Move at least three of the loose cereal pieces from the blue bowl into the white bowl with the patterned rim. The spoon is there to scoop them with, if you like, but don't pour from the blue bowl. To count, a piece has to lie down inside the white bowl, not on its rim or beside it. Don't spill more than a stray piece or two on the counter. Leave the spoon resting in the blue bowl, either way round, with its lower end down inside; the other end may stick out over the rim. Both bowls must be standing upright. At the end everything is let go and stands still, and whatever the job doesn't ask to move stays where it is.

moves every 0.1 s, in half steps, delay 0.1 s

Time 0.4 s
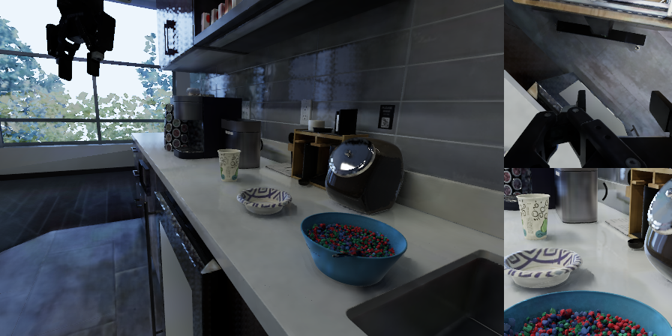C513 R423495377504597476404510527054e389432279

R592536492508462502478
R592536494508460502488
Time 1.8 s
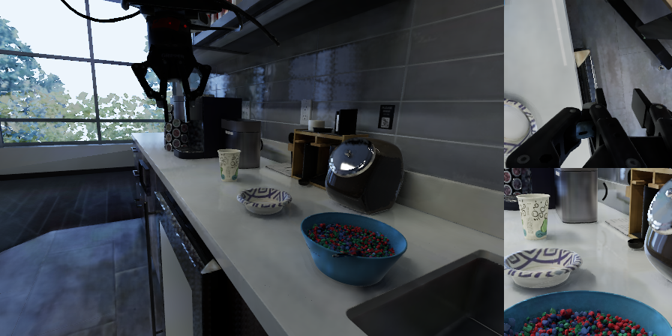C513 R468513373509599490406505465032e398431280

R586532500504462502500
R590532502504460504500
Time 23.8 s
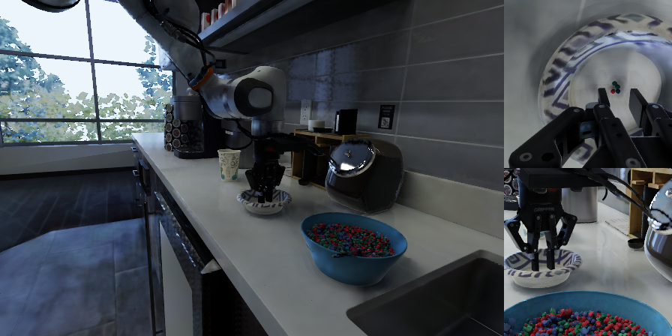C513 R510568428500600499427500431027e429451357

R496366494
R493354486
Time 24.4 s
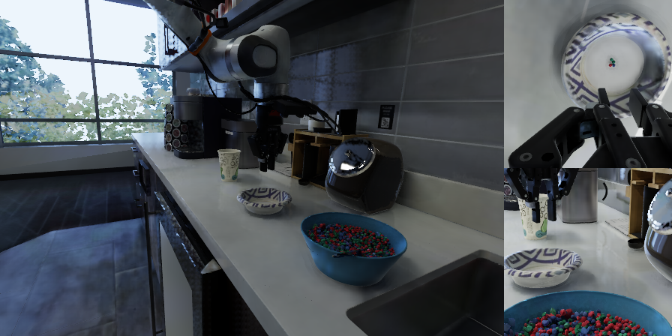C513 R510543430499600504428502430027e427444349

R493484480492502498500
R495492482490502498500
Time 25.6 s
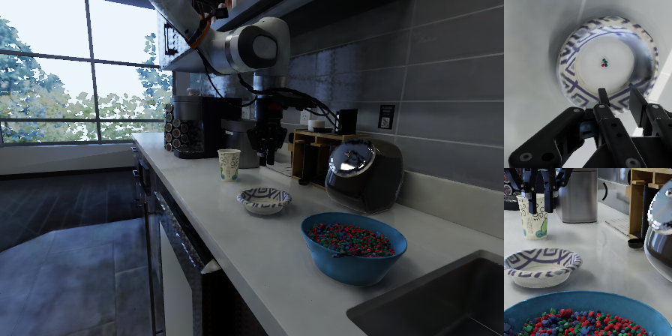C513 R509542428499600500428500430027e426444348

R498496496
R498496496
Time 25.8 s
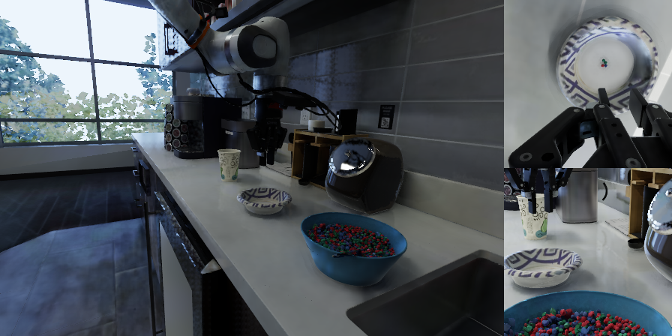C513 R509542428499600500428500431027e426444348

R498496496
R498496496
R498496496
R498496496
R498496498
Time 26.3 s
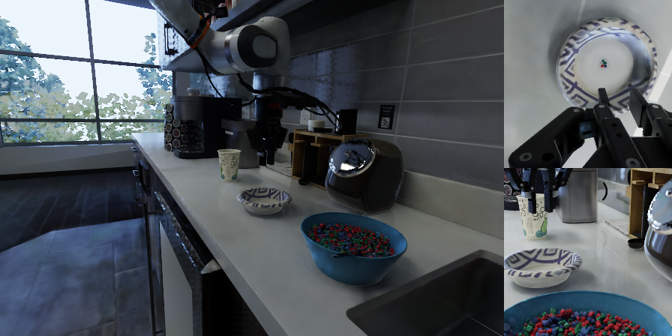C513 R509542428500600500428500431027e426444348

R498498498
hold
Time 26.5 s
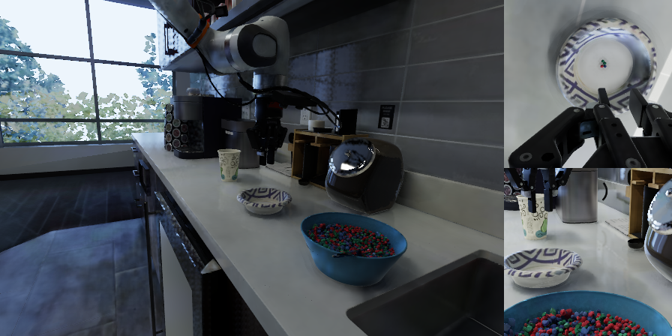C513 R509541428500600500428500431027e426443348

hold
hold
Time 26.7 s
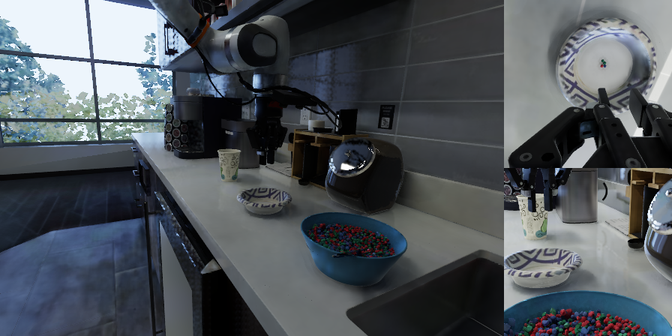C513 R509541428500600500428500431027e426443348

hold
hold
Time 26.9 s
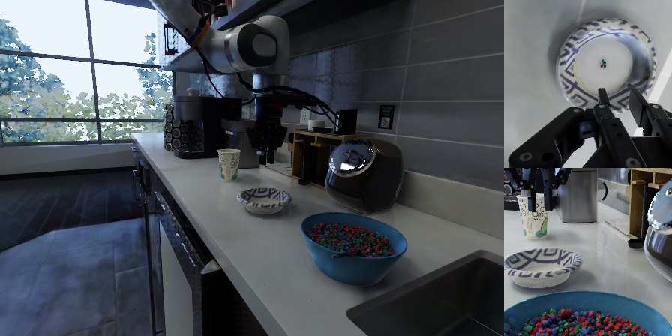C513 R509541428500600500428500431027e426443348

hold
hold
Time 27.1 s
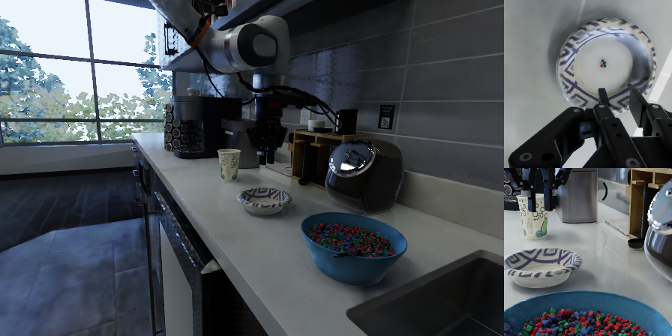C513 R509541428500600500428500431027e426443348

hold
hold
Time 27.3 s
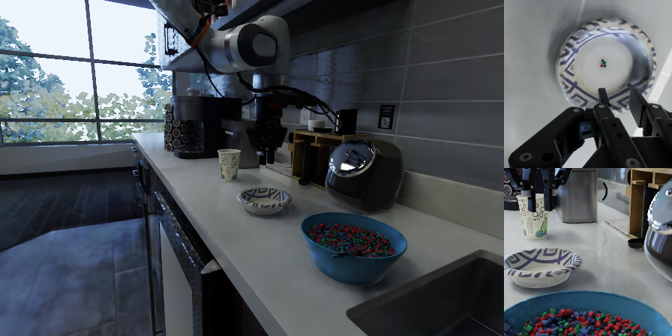C513 R509541428500600500428500431027e426443348

hold
hold
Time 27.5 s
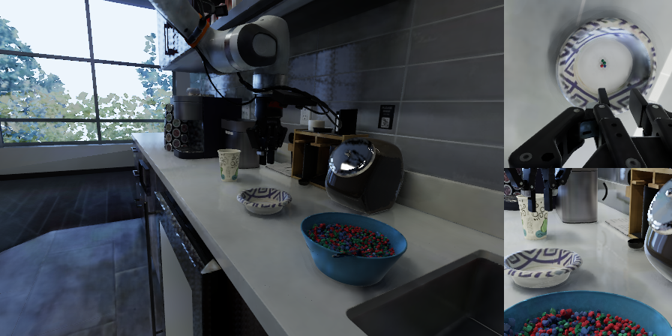C513 R509541428500600500428500431027e426443348

hold
hold
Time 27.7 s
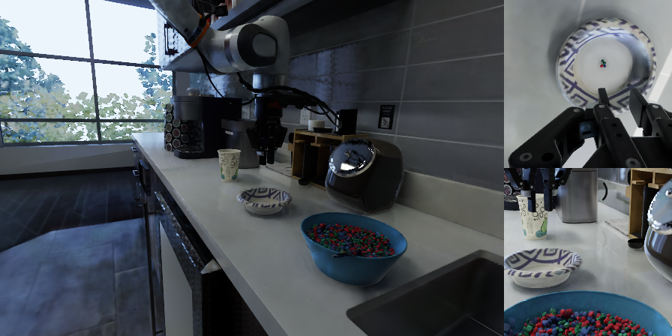C513 R509541427499600500428500431027e426443348

done
